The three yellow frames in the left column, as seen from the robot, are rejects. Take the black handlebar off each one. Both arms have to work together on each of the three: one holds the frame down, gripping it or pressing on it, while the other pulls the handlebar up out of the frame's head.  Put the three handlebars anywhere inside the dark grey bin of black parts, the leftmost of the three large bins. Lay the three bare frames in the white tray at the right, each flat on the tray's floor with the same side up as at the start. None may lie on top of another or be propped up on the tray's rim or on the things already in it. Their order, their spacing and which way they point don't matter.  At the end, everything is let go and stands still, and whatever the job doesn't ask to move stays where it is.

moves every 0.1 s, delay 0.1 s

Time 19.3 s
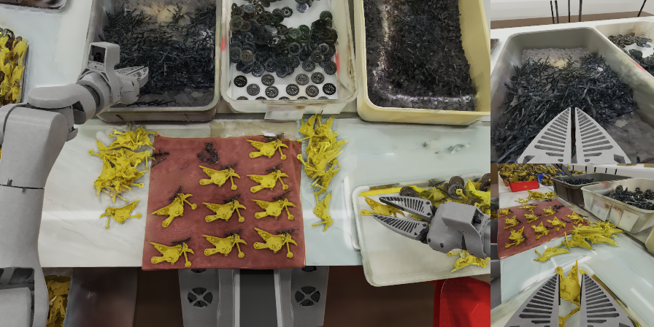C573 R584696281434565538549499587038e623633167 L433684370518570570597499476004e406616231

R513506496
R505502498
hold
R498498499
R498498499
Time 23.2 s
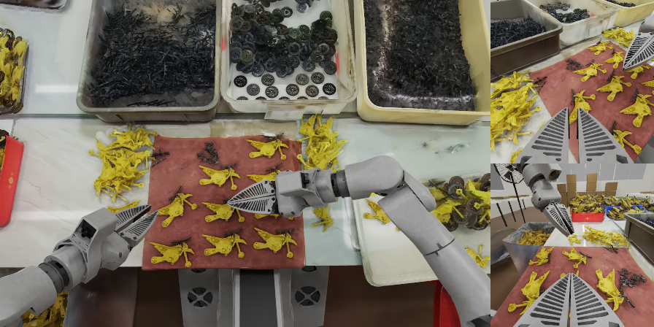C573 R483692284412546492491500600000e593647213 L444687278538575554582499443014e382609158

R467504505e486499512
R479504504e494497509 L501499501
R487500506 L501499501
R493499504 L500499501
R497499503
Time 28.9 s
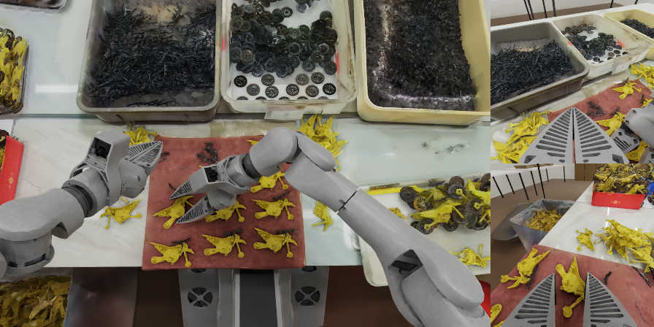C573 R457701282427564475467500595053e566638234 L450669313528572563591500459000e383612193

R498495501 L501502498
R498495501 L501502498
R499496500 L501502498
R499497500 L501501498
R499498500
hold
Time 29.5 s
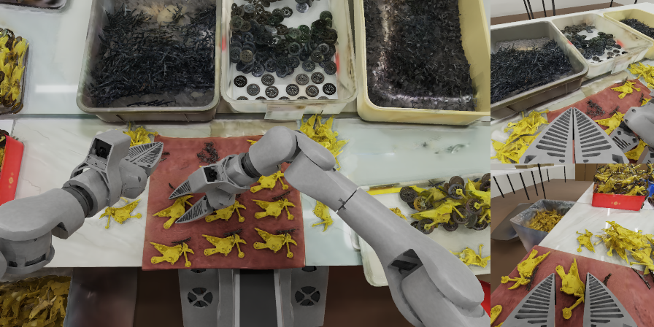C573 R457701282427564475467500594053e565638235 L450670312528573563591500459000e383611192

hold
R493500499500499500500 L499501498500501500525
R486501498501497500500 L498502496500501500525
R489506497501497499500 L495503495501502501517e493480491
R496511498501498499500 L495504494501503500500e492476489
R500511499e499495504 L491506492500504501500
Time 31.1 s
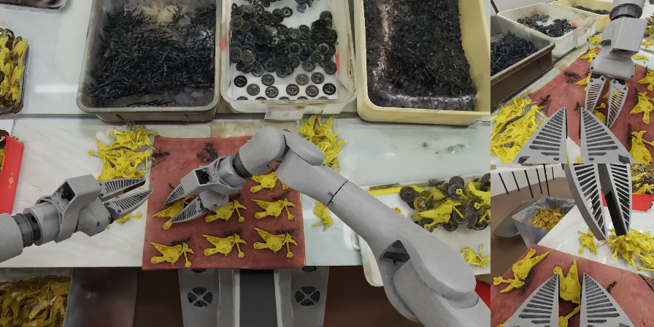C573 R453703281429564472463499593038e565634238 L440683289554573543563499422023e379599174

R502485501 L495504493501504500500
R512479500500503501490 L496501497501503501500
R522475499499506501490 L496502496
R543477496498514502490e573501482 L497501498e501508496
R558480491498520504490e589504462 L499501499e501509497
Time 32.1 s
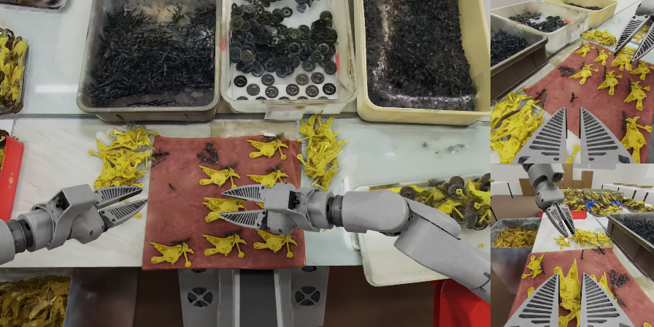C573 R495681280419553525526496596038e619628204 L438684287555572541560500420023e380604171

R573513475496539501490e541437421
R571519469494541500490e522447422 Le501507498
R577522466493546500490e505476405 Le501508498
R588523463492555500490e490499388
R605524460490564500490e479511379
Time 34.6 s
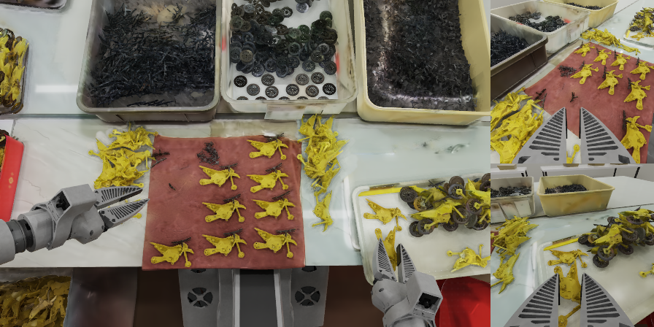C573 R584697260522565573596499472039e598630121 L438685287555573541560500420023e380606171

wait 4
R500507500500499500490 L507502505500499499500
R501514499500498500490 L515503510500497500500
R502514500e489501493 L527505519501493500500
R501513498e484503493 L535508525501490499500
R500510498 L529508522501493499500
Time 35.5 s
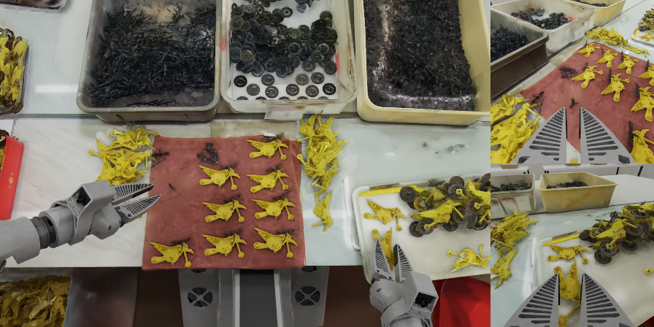C573 R584703259520565573596500474039e596631120 L448690292551573545567499426023e381609175

R501506500 L519506519502497499500
R500502501501499500514 L509507512
R500502500500499500510e489503496 L502507507
R500499499499500499509e487503495 L499505505
R502494499 L499504504
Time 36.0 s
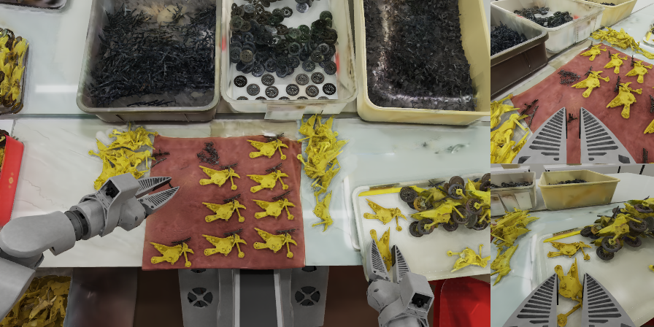C573 R584704259520565573597499474046e593632118 L453695296551572547569499427023e383615180

R503487501 L499501503
R502482501 L499499503
R490478502502495500500e495496494 L499499503501500500477
R477475502502491500500e498493493 L499499502501500500477
R458474499504483500460 L499499502500500500494
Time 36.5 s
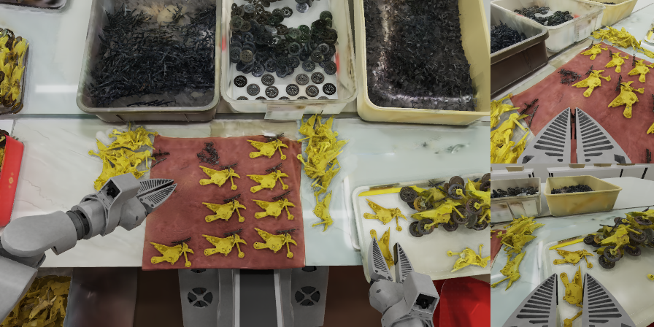C573 R579695260516564576598500480046e594629117 L453696296551572547569499427004e383615180

R442472498507475501460 L499499502
R433479493507468502474 L500496501
R429485489507465502500 L500494499
R428493485507463503500 L500489499
R428497484507462503500e527494520 L501487498
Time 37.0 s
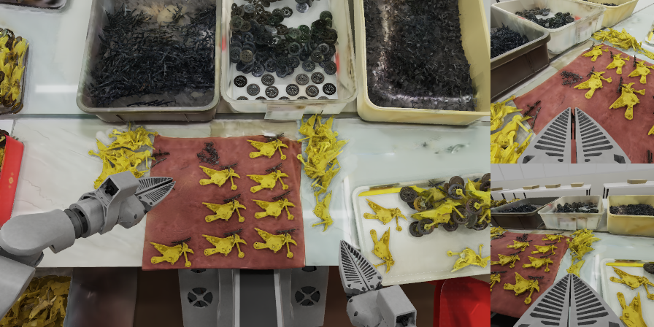C573 R541684257462551577591505542000e609619122 L452692297550572548569500427004e383614181

R430501485506463502500e525511532 L501480499
R431500490505464502500 L501473501
R429501492505466501500 L498458511500498500496
R430502494505468500500 L495447519500496500496
R434503498505472499500 L490445534501493500496
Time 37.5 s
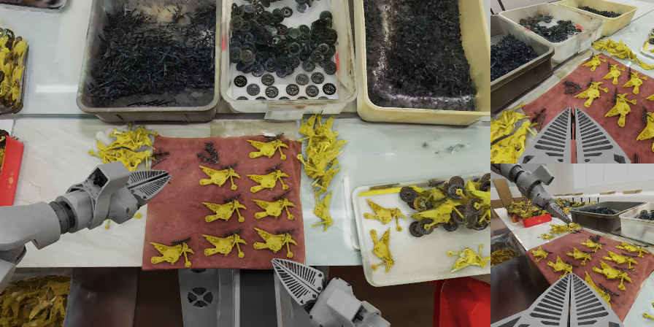C573 R508687248423545546554506584000e619625140 L452677300549573548571499429004e382611184

R465500508505484497500e500527545 L493465527502495500496
R465499512506486497500e488533540 L491465531502493500496
R470502502503490499500 L495479519500495499496e499488515
R468499512505491499500 L491473536502492499496e502487525
R454509502503488499500 L484474551501488500496
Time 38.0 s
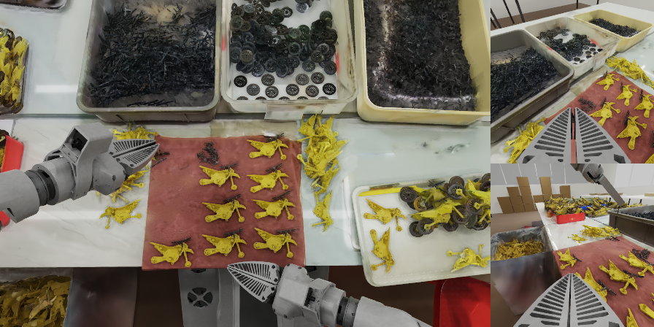C573 R485692245415546524528502596000e615641163 L446664317542572555580499440004e384608198

R459504509503492499500 L482470565502485500496
R471500513503497500500 L486473569503485499496
R481501506 L487485569503485498496e519499546
R487502504 L487493568502485498496e521494544
R494501503 L488502567502486498496
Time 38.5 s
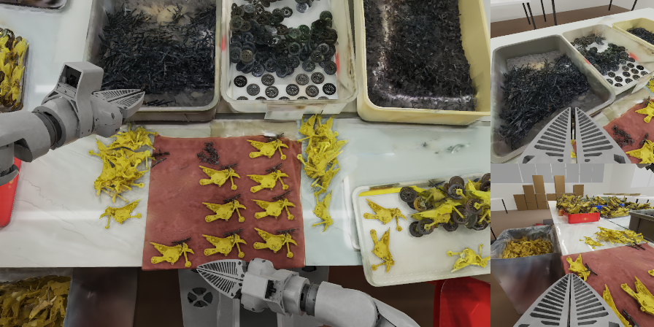C573 R473693246413545521523500597000e607649170 L438660345527572564592500462004e391609216

R499501503 L492509566503487499496
R501501503 L495520552502490499496
R501501502 L499524539501494498496e519497523
R501501502 L499523524501497499496e512496514
R501501502 L498515515
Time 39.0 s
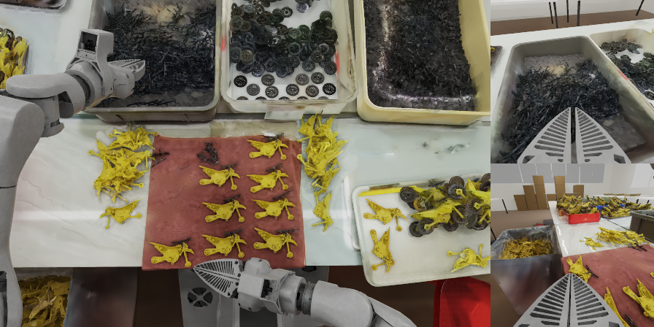C573 R473693247413545521523500597000e606650171 L434672369517570569597500476004e402609231

L500512508
L500510505
L501504503
hold
hold
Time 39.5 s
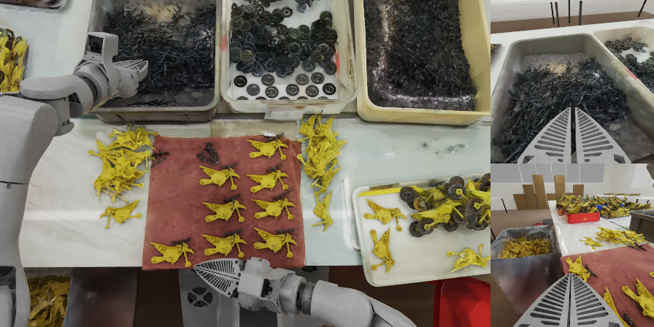C573 R473694247413545521523499597000e606650171 L434676370517570570597500476004e403609232

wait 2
L500499500500499500514
L500499500500499500512
L501500499500500500509
L500502498
L500502498
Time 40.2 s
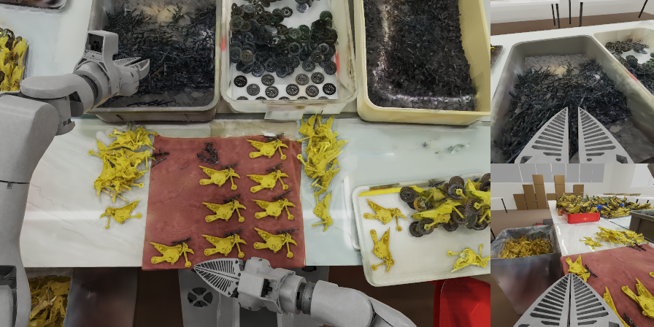C573 R473694247413545521523499597000e606650171 L434675371517569570597500477014e403609232

L500502499
hold
hold
L500496499
L500491498499501500500
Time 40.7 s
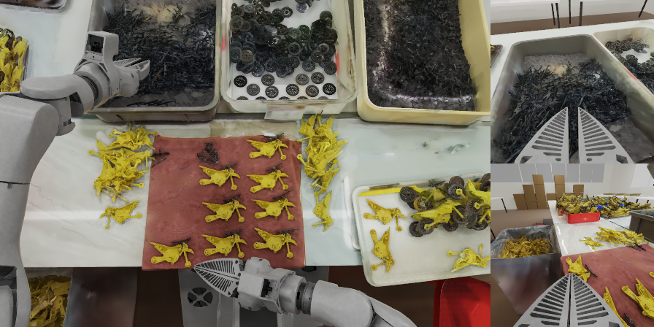C573 R473694247413545521523499597000e606650171 L435676370517570570597500477014e402609232

L500483495500503500500
L501476493501504500500
L502472477500506500500
L502468463500509500500
L501481445499513501500
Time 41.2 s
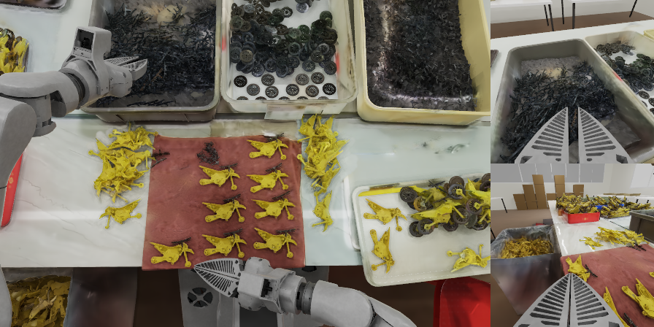C573 R473694247413545521523499597000e606650171 L437662358526570567594499465014e394604222

L501493433499515502500
L500504428499517503500
L501511428499519502500e472470447
L500516428498520502500e480466450
L499518429498520503500
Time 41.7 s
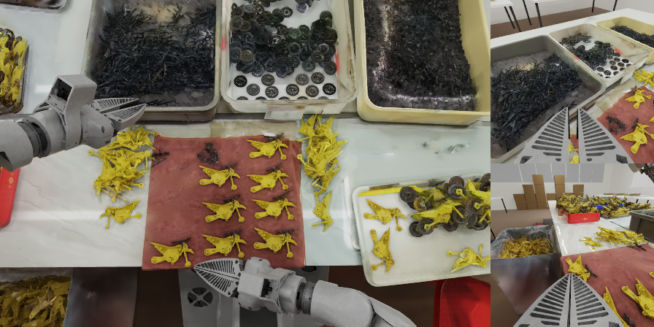C573 R473694247413545521523499597000e606650171 L439662327544570556579500439014e383595202

L500525429498520503500
L502528427498521503500
L504537421496522503500
L505546410495524502500e495534457
L504551399494524502500e494545450
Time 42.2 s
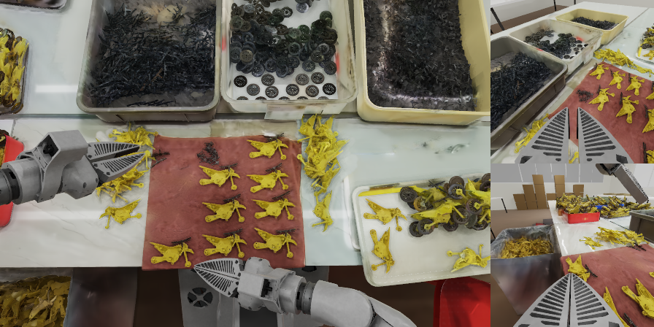C573 R473694247413545521523499597000e606650171 L441669295557573538551505414014e380589182

L504552401493520500500e497540450
L506541422495515499500
L506528441498511500500
L504519458499507500500
L503515469499505499500
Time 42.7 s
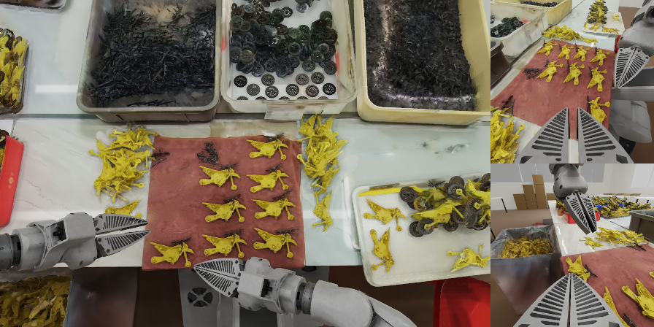C573 R473694247413545521523499597000e606650171 L443685263564574520531499405014e379599166

L501509480500504500500e500493491
L500506486e499488495
L501505491
L502502495
hold
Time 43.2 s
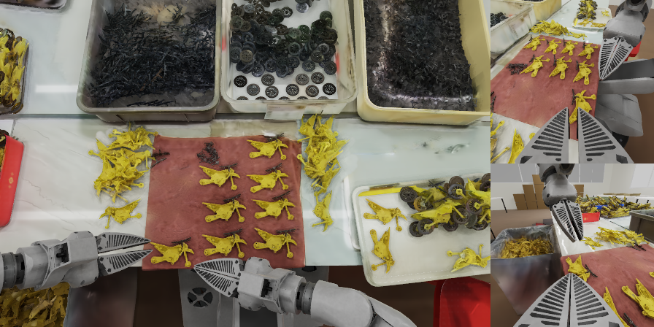C573 R473694247413545521523499597000e605651171 L443687258564575519529499404014e379598163

L501498501
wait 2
R493501502 L508500503
R485502503 L516502505
R477506505 L532507507
R473510508 L543510511
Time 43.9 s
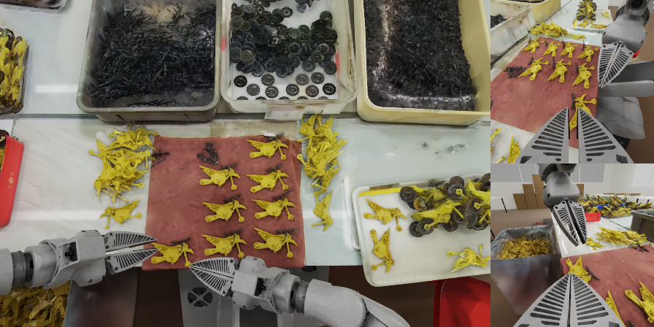C573 R466696248414546521523499597000e601653172 L453689260564574519529499404014e379597168

R481513507 L541516512
R490514504 L535520512
R496512501 L519518510e502511521
R498509500 L507513510502502501500e502522506
R499506499 L502509510
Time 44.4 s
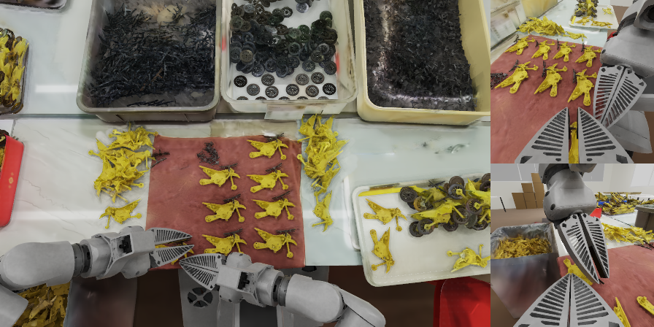C573 R463702250414546521524499597000e596656174 L465699262564575517527498404014e380599178

R498504498 L499506509
R499503498 L498506504e502518494
R500503498 L498505503e503520492
R500502498 L500502503
R500502498 L499502501
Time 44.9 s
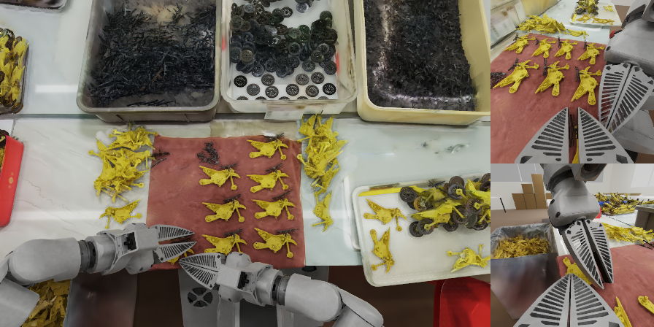C573 R462702250413545521524499597000e596656174 L465701264565574518528499404014e380606177

R500502498 L498503500
R500502498 L498503500
R500502498 L498503500
R500502498 L497502500
R500502498 L498501500
R500502498
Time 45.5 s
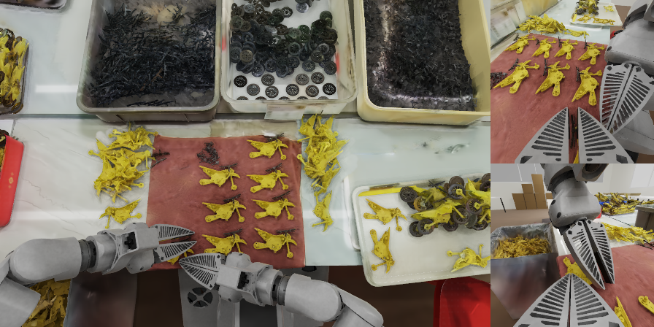C573 R462702250413545521524499597000e596656174 L465702264564575518528499404014e381606177

R500502498
R500502498
R500502498
R500502498 L500500500500500500486
R500502498 L500500500500500500486
R500502498
R500502498 Le502510494
R500502498 L500498500e502511493
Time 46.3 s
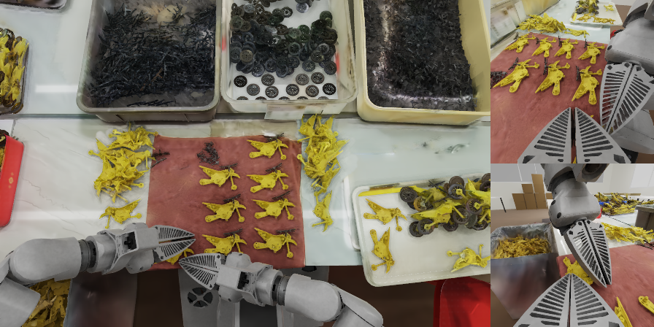C573 R462702250413545521523499597000e596656174 L465702264564575518527499404004e381607177

R501502499 L501495501
R501502499 L501493501
R501502499 L501492500
R501502499 L500487500
R501502499 L500484499
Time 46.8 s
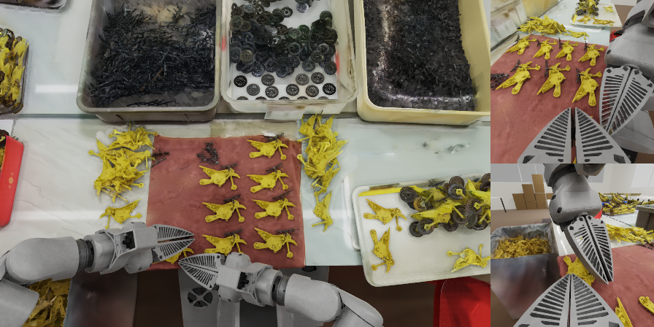C573 R462702250413545521523499597000e596656175 L464698265564575519528500404004e381608175

R501497499500500498500 L501476497e499498493
R501492499499500497500 L501469498499500500497e499497493
R494486504498500493540 L497458511500490498497
R486480510498500490540 L493451520500482497497
R477482514498499489539 L491462522499481498497
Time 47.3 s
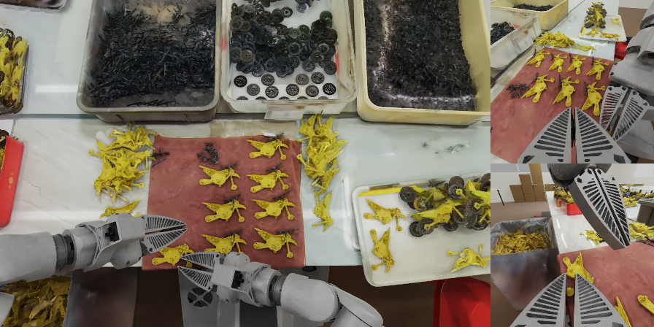C573 R461700250419555519523500597035e591657180 L462679271562574528540501409004e380607172

R473489517499499489517 L490471524500482498497
R477491517500499493507 L491477523501487498497
R483492514500500497500 L495484517500493498497e500501506
R491496507 L497488513500496499497e499497507
R496497502 L496493510
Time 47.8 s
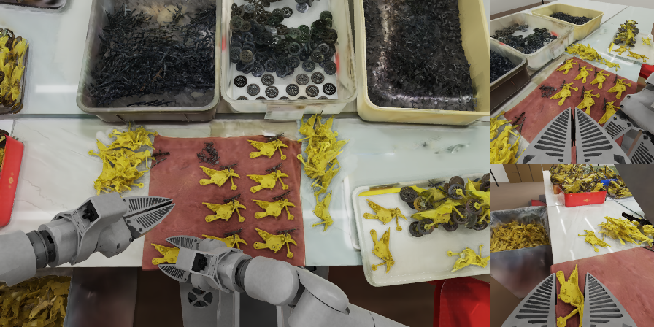C573 R452698256426565517522500598050e578660195 L457669281556572540558500419004e381609171

R499498501 L499497504
R499498501
R499498501 L502499499
R499498501 L502500498
R499498500 L501500498
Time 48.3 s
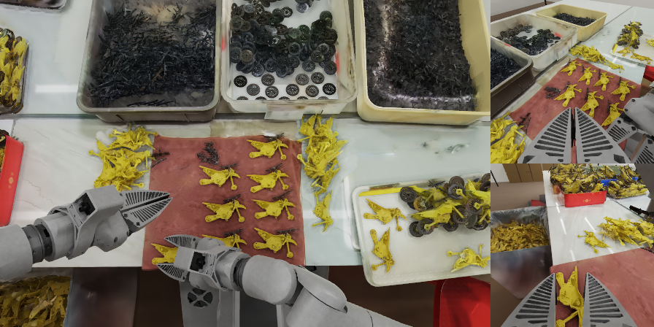C573 R452698256426565517522499597050e577660196 L457668282556572540559500419004e381608172

hold
hold
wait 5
R501507499 L498499505501499500497
R501514498 L496497510501498500497
R502516498 L492495520500497500497
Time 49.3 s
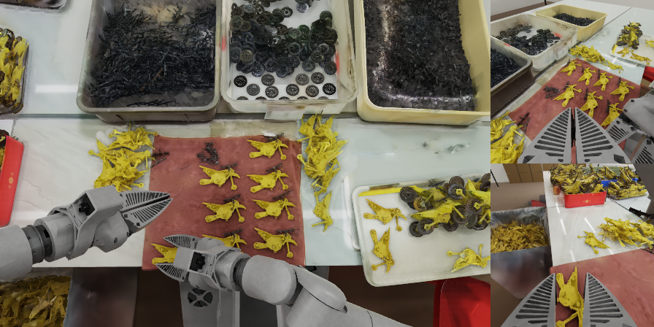C573 R452700256426564517522499598050e578660195 L456668284556572541560499420004e381608175

R502514498 L490493526500496500497
R501511499 L484489539502494501497
R500509499 L482488547502492500497
R500505499 L480485554502490500497
R501503499 L481485557502489500497
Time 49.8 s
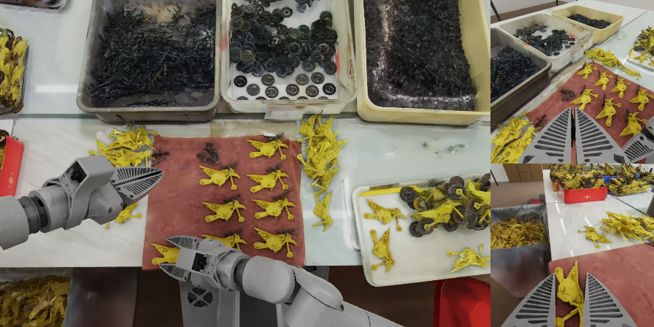C573 R452703256426565517522499598050e578660194 L450667300551573546568498427004e381607185

R501502499500500500460 L481484558503489500497
R501502499500500500460 L482484558503488500497e506498534
R500502498500500500464 L483487558503487500497e508500535
R500502498500500500464 L483488558503487500497
R500499499500500500464 L486491557503487499497
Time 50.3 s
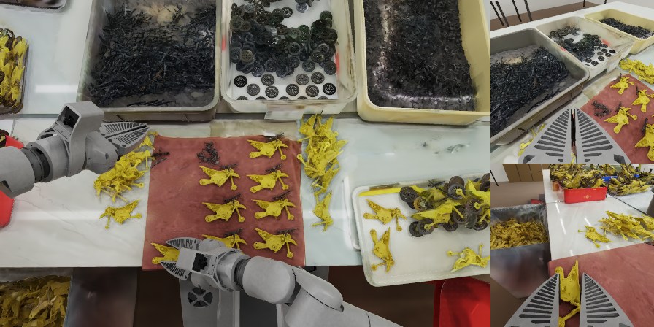C573 R452704256425564518522499597037e579660194 L441665326540572556582499443004e385608202

R501495499 L485494557503487499497
R501490501 L487499555502487499497
R502485504 L488503555501488500497e519500536
R511478513 L489508553501489500497e519496535
R519474519 L488505555503489499497
